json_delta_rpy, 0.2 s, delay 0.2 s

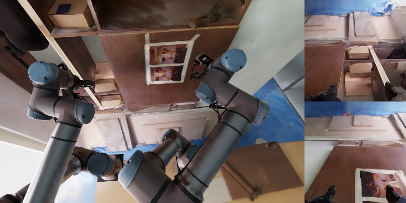R 373 -321 877, 48 -2 -88, -2 100 -3, 87. L 377 324 868, 47 1 -88, 1 100 2, 87. Camera -101 -26 1489, 49 -2 -87, -7 -100 -2

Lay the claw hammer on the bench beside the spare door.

{"right": {"position": {"x": 11.4, "y": -38.8, "z": -11.8}, "rotation": {"roll": -1.6, "pitch": 1.1, "yaw": 0.8}}, "left": {"grip": 1.00}}
